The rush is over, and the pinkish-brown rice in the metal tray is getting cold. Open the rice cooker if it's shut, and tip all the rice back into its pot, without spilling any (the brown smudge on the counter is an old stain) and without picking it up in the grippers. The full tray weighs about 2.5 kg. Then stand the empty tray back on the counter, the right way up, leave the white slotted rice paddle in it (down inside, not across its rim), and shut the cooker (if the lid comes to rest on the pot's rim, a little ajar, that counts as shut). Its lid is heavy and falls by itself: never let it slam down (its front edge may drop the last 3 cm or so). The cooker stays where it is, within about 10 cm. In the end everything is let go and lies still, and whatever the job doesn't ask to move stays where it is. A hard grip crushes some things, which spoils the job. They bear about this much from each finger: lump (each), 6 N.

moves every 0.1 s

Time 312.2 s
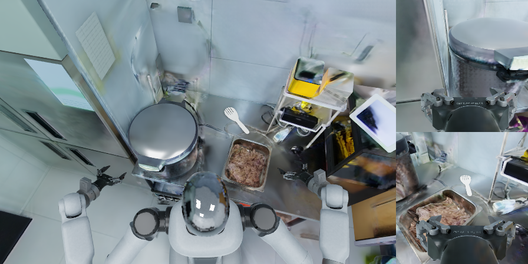C559 R613777367466557575591501541103e614741226 L389773362531554578593501462102e393745221

R499500503500499499500e502499502
R496501511501496495500e509498507
R491502522503493489500e518496515
R483501532505489485500e525493524
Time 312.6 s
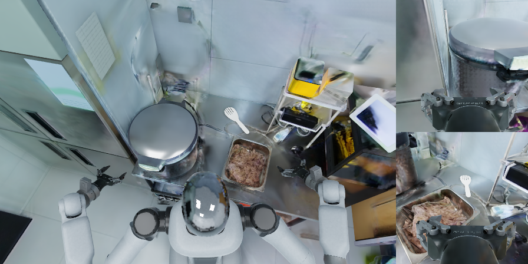C559 R611777373467558575588489547103e619739231 L389773362531554578593501462102e393745221

R471499541508484482500e532491533
R460496548510480480500e536488542
R446493551513477479500e538486551
R430488550516473479500e536485558
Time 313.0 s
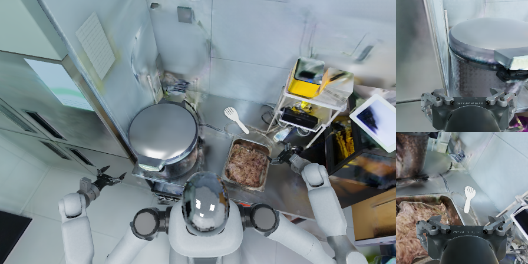C559 R594774394463555575563456563103e632735249 L389773362531554578593501462102e393745221

R412485544519470480500e533484566
R396482534521467483500e528483572
R381482517521464486500e522482576
R373482499522462489500e515482579
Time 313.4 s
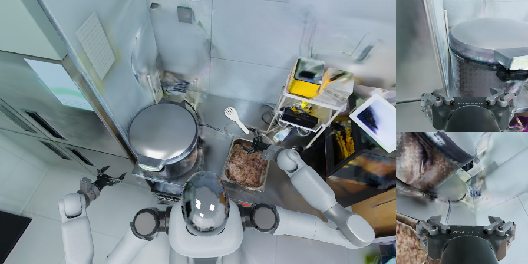C559 R558766406444544570524427564103e642729274 L389773362531554578593501462102e393745221

R370484478521461493500e507483579
R375486458519461497500e500485576
R386489440516461499500e493485572
R401491429513463500500e488486566
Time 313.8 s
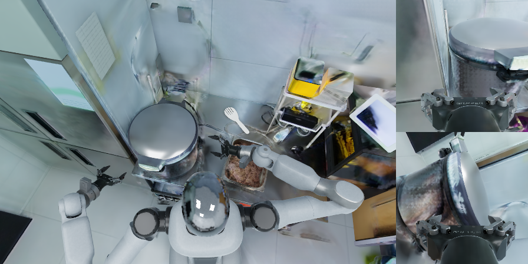C559 R503759387412530536485409539103e641722308 L389773362531554578593501462102e393745221

R419493425511466502500e485489558
R437496425508470503500e484491549
R455499434505476503500e485493539
R470499449503482502500e487495529
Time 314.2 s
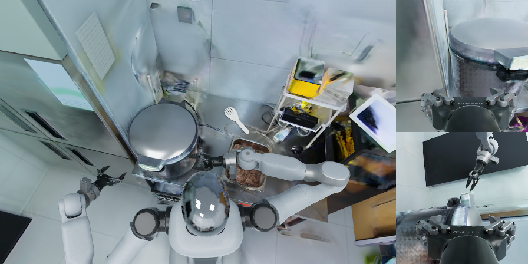C559 R479757359403524503477405521103e635718326 L389773362531554578593501462102e393745221

R484500469501489501500e492497517
R494500488500496501500e497499506
R499501497
hold
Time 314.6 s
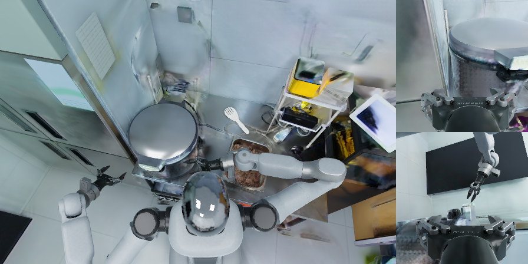C559 R477757354403523497477405519103e633718330 L389773362531554578593501462102e393745221

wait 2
R494501501498503501494
R489502503496506502494
R479504505495508505488
R472506509495511506488
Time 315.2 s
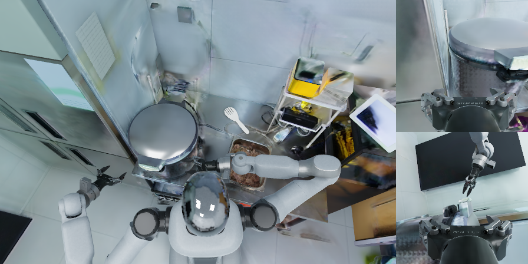C559 R471757357402518507484405526093e630720336 L389773362531554578593501462102e393745221

R468511508499510506488
R467511506503508507488
R476509503502505505488e472505535
R480512501505503505488e471502532
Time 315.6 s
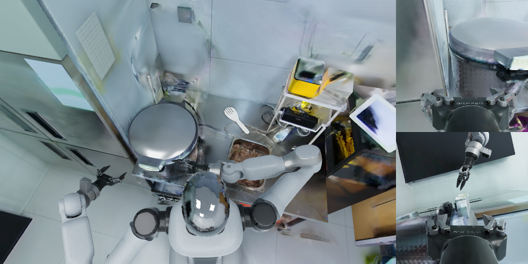C559 R460760360402508518497403523077e618726351 L389773362531554578593501462102e393745221

R479514502511503506488
R481517499512501507488
R486513497512500507492e468511525
R489510501512502507500e467505524
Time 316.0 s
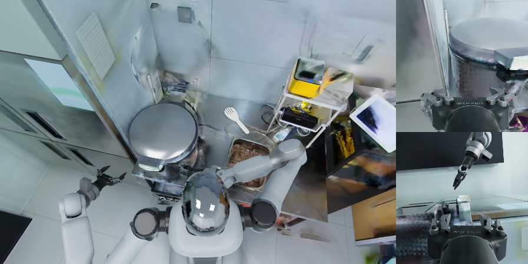C559 R453763359402492521509401505065e606731361 L389773362531554578593501462102e393745221

R488507500513502507500
R481504503507501504500
R477502506e468496518
R483496505e473486516
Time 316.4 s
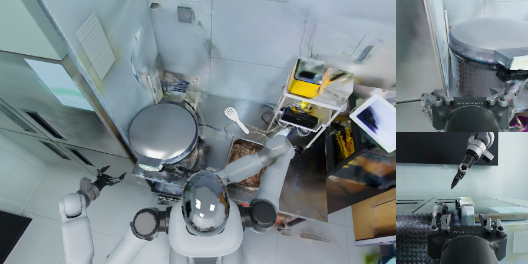C559 R446764360403485521514401497064e595733368 L389773362531554578593501462102e393745221

R486497503
R486499505
R486497505e480491509
R489498504e481488509
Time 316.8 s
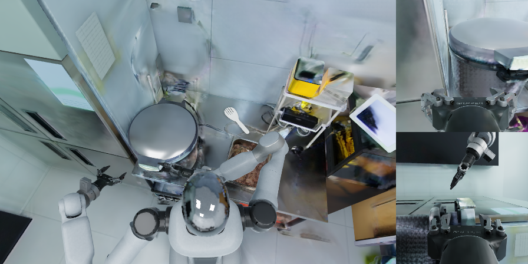C559 R441763361403486521514401497064e588730371 L389773362531554578593501462102e393745221

R491498502
R493499503
R494499503
R495498503e489492504
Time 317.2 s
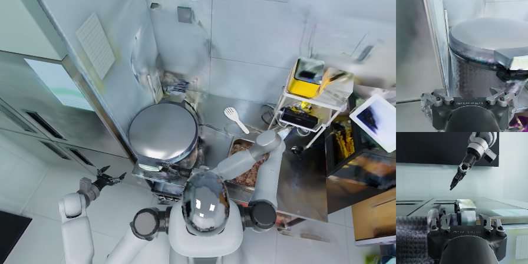C559 R438763362403486521514401497064e584728372 L389773362531554578593501462102e393745221

R495499503e488490504
R494499502
R495500503
R498499502501501500494
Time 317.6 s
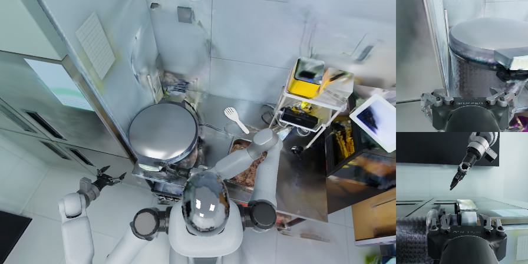C559 R437763362403486521514401496064e581726373 L389773362531554578593501462102e393745221

R499498502500501500494
R499499501500500500488
R499499500500500500488
R499499500500500500488
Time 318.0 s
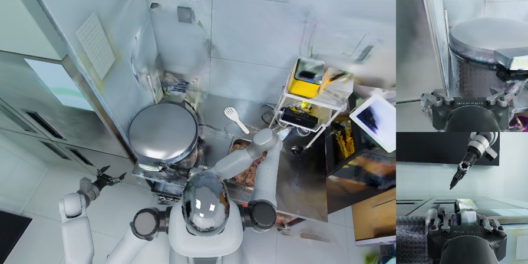C559 R436763362403486521514401496050e581726373 L389773362531554578593501462102e393745221

R500499500500500500488
R500501500500500500488
R500502500500500499488
R500503500500500499488
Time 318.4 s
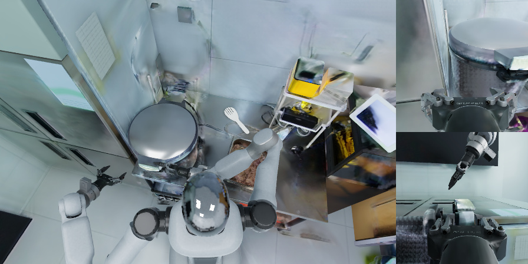C559 R436762362403485521515401496043e581726373 L389773362531554578593501462102e393745221

R500503500500500499494
R500503500500500499494
R500503500500500499494
R500503500500500499504
R500503500
R500503500
R500503500
R500503500
R500503500
R500503500
R500503500
R500503500
R500503500
R500503500
R500503500
R500496501498500500500
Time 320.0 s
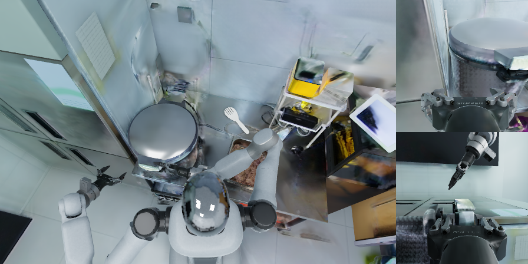C559 R436762362403485521514401496043e581725373 L389773362531554578593501462102e393745221

R500489502496500501500
R501475504493500502500
R502461505492500504500
R503444508492500506500e516474493
